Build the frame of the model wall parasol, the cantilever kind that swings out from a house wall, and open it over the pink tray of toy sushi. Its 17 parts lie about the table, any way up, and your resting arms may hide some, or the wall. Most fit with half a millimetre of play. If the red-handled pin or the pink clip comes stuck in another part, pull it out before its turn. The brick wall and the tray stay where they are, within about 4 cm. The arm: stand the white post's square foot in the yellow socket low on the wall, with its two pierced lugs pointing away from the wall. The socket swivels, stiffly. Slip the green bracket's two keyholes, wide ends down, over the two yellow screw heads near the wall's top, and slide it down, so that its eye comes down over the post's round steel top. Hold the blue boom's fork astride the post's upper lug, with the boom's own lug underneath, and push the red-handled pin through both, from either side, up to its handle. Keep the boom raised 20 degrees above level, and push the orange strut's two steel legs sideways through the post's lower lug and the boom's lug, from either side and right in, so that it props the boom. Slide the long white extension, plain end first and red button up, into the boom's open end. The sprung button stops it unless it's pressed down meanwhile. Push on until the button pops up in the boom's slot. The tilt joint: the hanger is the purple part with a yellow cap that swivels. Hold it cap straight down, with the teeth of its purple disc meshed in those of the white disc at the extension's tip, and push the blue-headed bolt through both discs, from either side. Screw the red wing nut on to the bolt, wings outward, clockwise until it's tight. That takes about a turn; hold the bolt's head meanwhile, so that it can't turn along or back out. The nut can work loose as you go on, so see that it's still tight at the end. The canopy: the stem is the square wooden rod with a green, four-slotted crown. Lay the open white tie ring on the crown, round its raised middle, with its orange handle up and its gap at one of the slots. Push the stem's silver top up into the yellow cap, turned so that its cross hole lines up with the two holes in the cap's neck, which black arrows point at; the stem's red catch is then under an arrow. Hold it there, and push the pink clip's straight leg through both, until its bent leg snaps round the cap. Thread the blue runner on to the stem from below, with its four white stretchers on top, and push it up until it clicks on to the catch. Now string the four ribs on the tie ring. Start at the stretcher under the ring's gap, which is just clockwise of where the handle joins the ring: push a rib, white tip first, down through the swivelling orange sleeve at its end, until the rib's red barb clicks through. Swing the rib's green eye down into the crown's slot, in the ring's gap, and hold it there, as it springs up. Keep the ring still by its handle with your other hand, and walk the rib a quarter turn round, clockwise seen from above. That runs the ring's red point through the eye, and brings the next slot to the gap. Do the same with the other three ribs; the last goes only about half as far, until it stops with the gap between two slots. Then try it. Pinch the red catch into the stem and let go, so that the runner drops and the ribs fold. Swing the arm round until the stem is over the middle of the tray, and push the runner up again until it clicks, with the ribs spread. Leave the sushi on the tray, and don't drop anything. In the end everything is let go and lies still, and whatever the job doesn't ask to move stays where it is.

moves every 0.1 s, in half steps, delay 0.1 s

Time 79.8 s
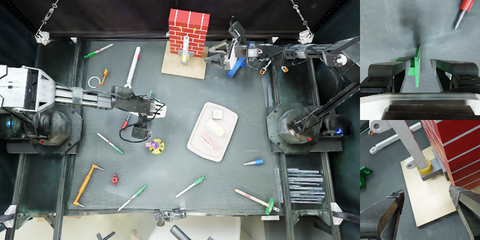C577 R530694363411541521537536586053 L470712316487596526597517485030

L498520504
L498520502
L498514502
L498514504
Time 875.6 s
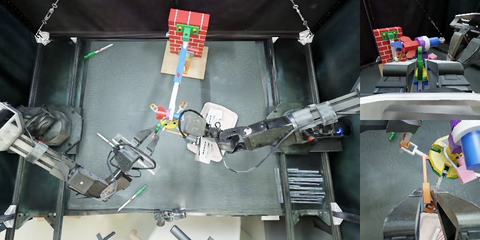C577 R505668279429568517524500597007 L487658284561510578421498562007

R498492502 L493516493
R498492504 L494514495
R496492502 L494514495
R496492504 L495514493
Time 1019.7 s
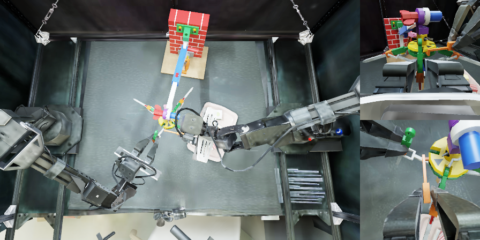C577 R503667280430569517524501597007 L484670280551509585414500552007

L503492510477496508493
L505492511475498509493
L503494510473498511493
L503494508470500513493
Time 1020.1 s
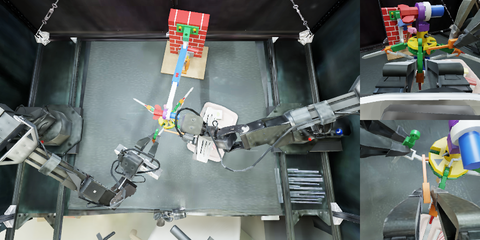C577 R503667280430569517524500597007 L485671281550524583414500552007

L505494507470500513493
L505494507470500513493
L505494507470498513493
L505494507470498513493
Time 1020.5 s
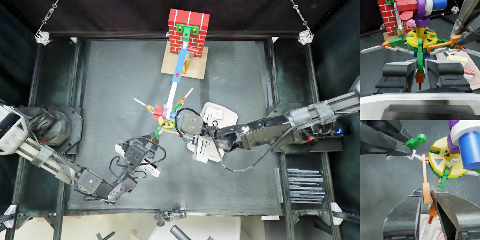C577 R503667280430569517524501597007 L485671282548542577415500552007

L505494507470498513493
L503496506470500513493
L504494504470500513493
L502498502483500508493
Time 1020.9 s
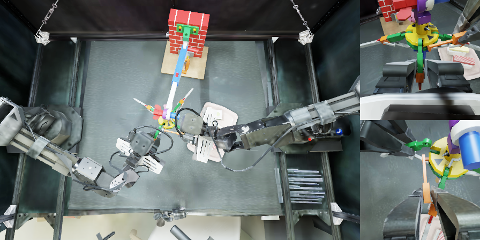C577 R503667280430569517524501597007 L485672282543558569415499553007

L500502498494500503493
L500504500
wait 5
L502498504494498503493
L503494508487498505493
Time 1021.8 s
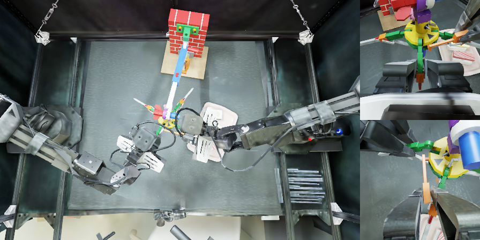C577 R503667280430569517524501597007 L485673282542561567415499553007

L503492508487498505493
L505490507485498504493
L505492507483498506493
L505490507483498506493
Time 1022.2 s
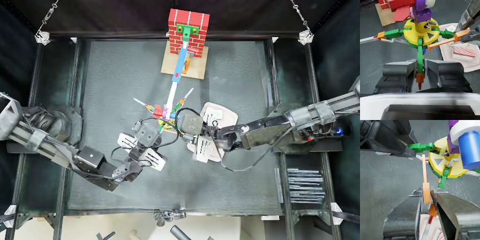C577 R503667280430569517524501597007 L485673282539567563416499554007

L503494506483498508493
L501494508481498508493
L501494506481498508493
L503492506481498508493
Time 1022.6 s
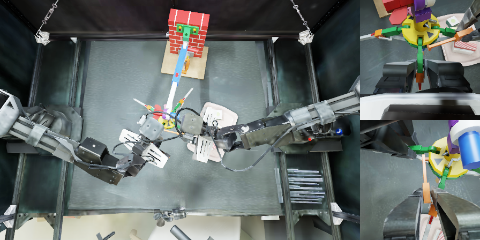C577 R503667280430569517524501597007 L486674282534577554416499555007

L501492506481496508493
L501498506483496508493
L501504506485496510493
L501504508489496509493
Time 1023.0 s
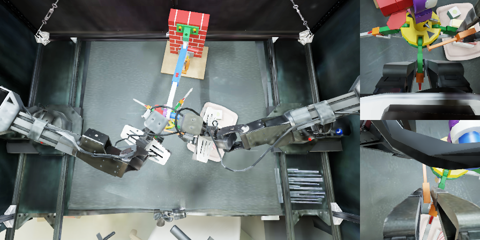C577 R503667280430569517524501597007 L486675282529583547416499555007

L501506508489496509493
L499504508487496511493
L498506504489498507493
L496508500494498503493
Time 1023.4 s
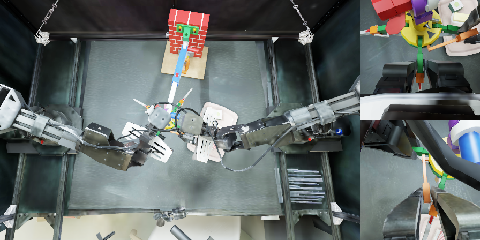C577 R503667280430569517524501597007 L486675282526587541416499555007

L496506502
L496504502
L496506502
L498506502
L496506502
L498506502
L496506502
L496506502
L496506502
L496506502
L496506502
L496504502
L496506502
L496504504
L496506502
L496506502
L496506504
L498504502
L496506502
L496504502
L498504502
L496506504
L496506502
R500502498 L493504505500506502493
R500504498 L489502509498514502493
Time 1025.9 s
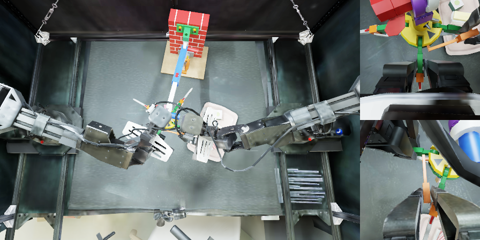C577 R503667280430569517524501597008 L486675282526588540417499556007

R502504500 L487500513498518502493
R502506498 L486500515498514502493
R502506498 L486498515500522502493
R502506498 L486498517500528502493
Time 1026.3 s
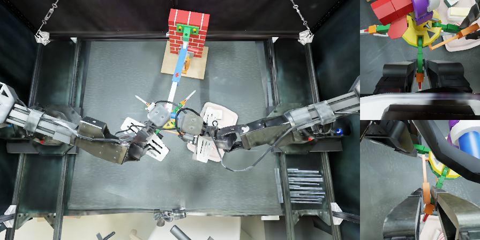C577 R503667280429569517524500597008 L484675283530588536425499566007

R504508498 L488498515500520500493
R504508498 L488500517498520500493
R504506498 L488500517498526500493
R504506498 L490500515498520500493
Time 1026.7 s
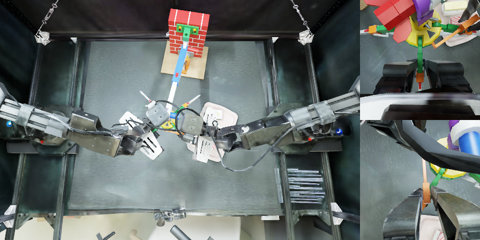C577 R503667280429569517524500597008 L483675285536588530437499578007

R502506498 L490500517500520500493
R500500500500500500493 L500500500500500500493
L500500500500500500493
hold
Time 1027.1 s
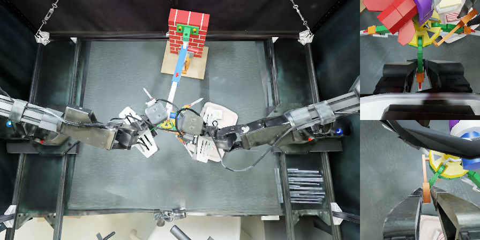C577 R503667280429569517523500597008 L482675286538588527441500581007

hold
hold
hold
R500504500 L497500506500508500493
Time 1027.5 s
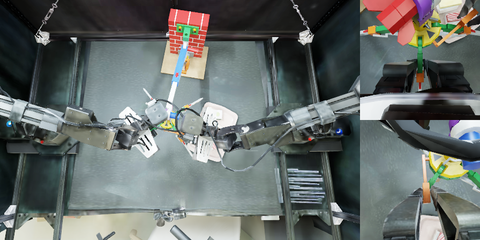C577 R503667280429569517523500597008 L482675286538588527442500582007

R502504500 L493498511500514500493
R502506500 L491500513498518502493
R502506500 L491500513498514500493
R502506500 L492500515498520500493
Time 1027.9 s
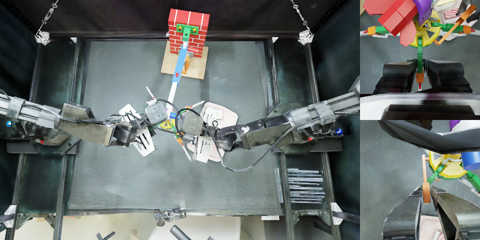C577 R503668280429568517523500597008 L482674287540588523452499588007

R502506500 L492500517498526500493
R502508500 L490502519498530502493
R502504500 L490502519498532502493
R502506500 L492498519496532500493
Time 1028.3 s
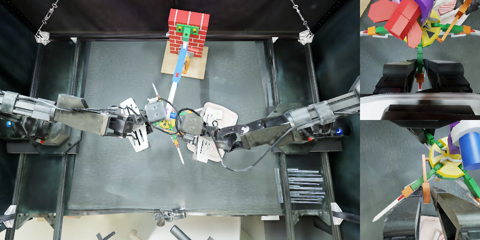C577 R503668280429568517523500597008 L481674289544589515471499596007

R504506500 L492502517496532500493
R504506500 L494500519496532500493
R502506500 L494500517496532502493
R502504500 L498500516496530502493
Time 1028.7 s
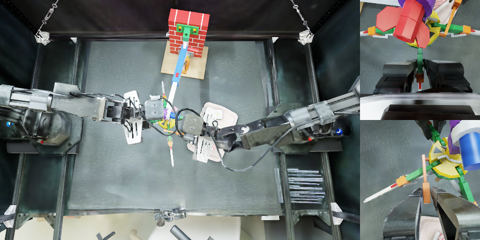C577 R503668280429568517523500597008 L480674292546589504493499600007

R502504500 L500504516496528502493
R504506498 L501502512498520502493
R504506500 L503502512498522502493
R504508500 L502502514498528502493
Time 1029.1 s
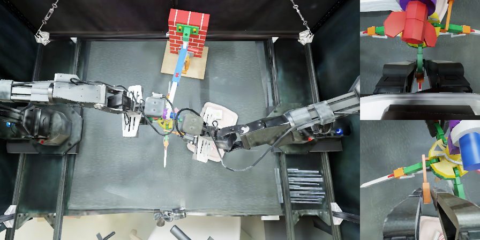C577 R503668280429568517523500597008 L480674294545589495510500600007

R502504498 L501504508498520502493
R502506498 L500502504500508500493
R502506498
R502506498 L498504502
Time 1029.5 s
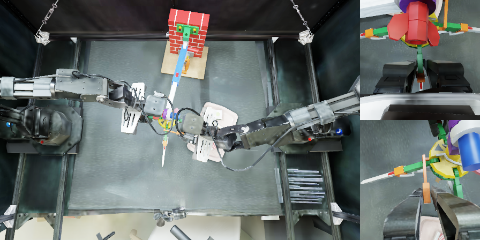C577 R503668280429568517524501597007 L481674294545589491517502598007

R502506498
R504504498
R502506498
R502506498
R502506498
R502506498
R502504498
R504504498
R504508498
R502506498
R502506498
R504504498
R502506498
R502506498 L500502502502502502515
R502504498 L500502502502502502515
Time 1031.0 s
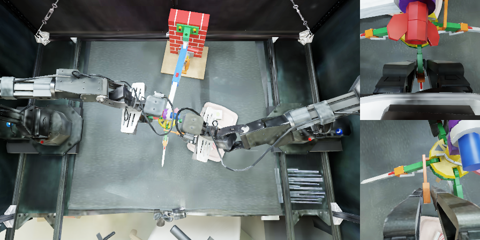C577 R503668280429568517524500597007 L481675295544589491519501598009

R504504498 L500500500500500500511
R502504498 L506498501
R502504498 L506498499
R502506498 L506496499
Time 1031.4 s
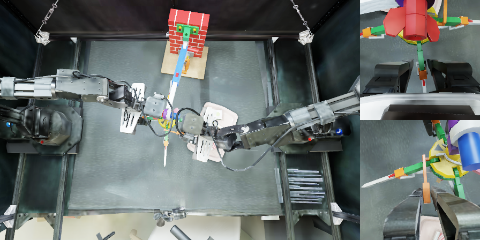C577 R503668280429568517524500597007 L480675295543590491520500598021

R502504498 L506496501
R502504498 L506494499
R502504498 L506496501
R502506498 L506496501
R502504498 L504496500
R502504498 L506496501
R502506498 L504496500
R502504500 L506496501
R502504498 L504494500
L504496500
L504496500
L504496500
R502504498 L504496500
L504494498
R502504498 L504496500
L504496500
L506496501
L504496500
L504496502
L504496500
L504496500
L504496500
L504496500
L504494500
L506496501
L504496500
R498500502500500500517 L506496501
R500500502500500500517 L504496500
R498498500500500500513 L504496500
R496498500 L504496500
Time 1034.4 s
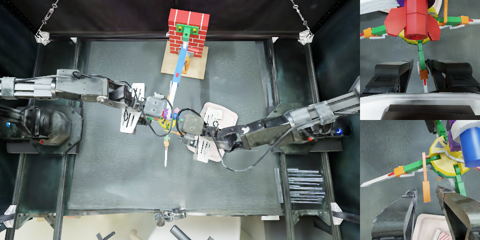C577 R504669280430569517524501597022 L480675295543590491520500598021

R496496502 L504496500
R496496502 L504496502
R494492499 L504496500
R496494500 L504496500
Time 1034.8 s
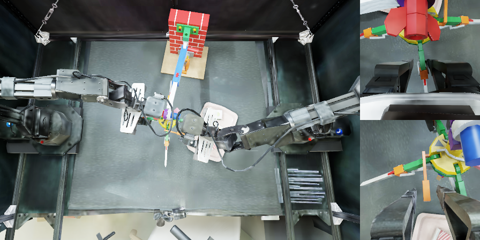C577 R504669280430569517524501597022 L480675295543590491520500598021

R496494502 L504496500
R494492501 L504496500
R496496500 L504496500
R494494501 L504496500
R494494501 L504496500
R494494499 L504496500
R494494501 L504496498
R494492501 L504496500
R494494499 L504496500
R494492501 L504496500
R496494502 L504496500
R494492501 L504496500
R494494501 L504496500
R494494501 L504494500
R494494501 L504496500
R494492501 L504496500
R494492501 L504496500
R496496502 L504496500
R494492501 L504496500
R494492501 L504496500
R494492501 L504496500
R494494499 L504496500
R494492501 L504496500
R496494502 L504496500
R515488494500500500500 L496486502500500500500
R538480486500498498500 L487476505502502502500
R557466478500500498500 L483462506
R563452477 L487452507
R552454479500502502500 L493454509
